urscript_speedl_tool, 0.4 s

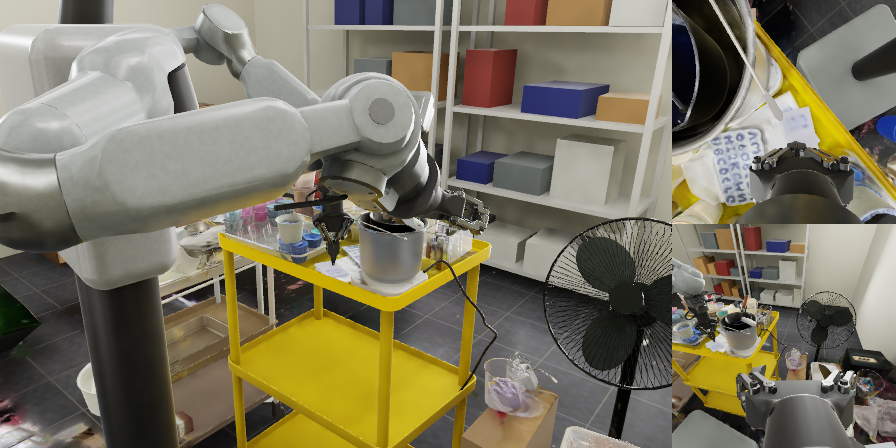R 147 263 707, 39 57 72, 89 -3 -45, 89. L -6 522 1175, 1 100 0, -98 1 -18, 3. Camera 536, 0 34 94, 100 0 0

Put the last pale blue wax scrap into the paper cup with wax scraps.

speedl(in_tool([0.000, 0.000, 0.000, 0.00, 0.00, 0.00]), a=5) # right
rq_move(0) # right
speedl(in_tool([-0.050, -0.292, -0.213, 0.88, 1.17, -0.81]), a=5) # left
rq_move(254) # left
